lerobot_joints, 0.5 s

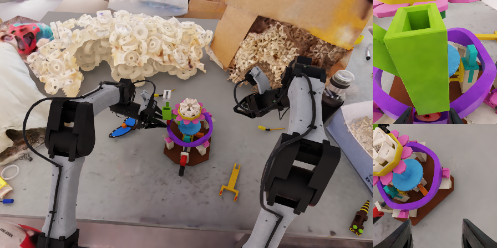R joints -12 121 117 -74 -45 -50, 459 -210 208, 30 66 -69, 73 -63 -28, 45. L joints -3 141 111 -59 71 95, 461 45 92, -5 -95 -32, -99 8 -9, 31. Camera -48 -95 761, 60 7 -80, 12 -99 0
{"right_j1.pos": -12.4, "right_j2.pos": 120.5, "right_j3.pos": 116.8, "right_j4.pos": -74.0, "right_j5.pos": -45.2, "right_j6.pos": -49.9, "right_grip.pos": 46, "left_j1.pos": -3.2, "left_j2.pos": 141.1, "left_j3.pos": 111.3, "left_j4.pos": -59.3, "left_j5.pos": 71.5, "left_j6.pos": 94.8, "left_grip.pos": 31}

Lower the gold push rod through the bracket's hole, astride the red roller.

{"right_j1.pos": -10.0, "right_j2.pos": 113.5, "right_j3.pos": 102.8, "right_j4.pos": -68.7, "right_j5.pos": -29.6, "right_j6.pos": -28.0, "right_grip.pos": 46, "left_j1.pos": -2.1, "left_j2.pos": 141.6, "left_j3.pos": 113.6, "left_j4.pos": -67.3, "left_j5.pos": 71.4, "left_j6.pos": 101.0, "left_grip.pos": 30}
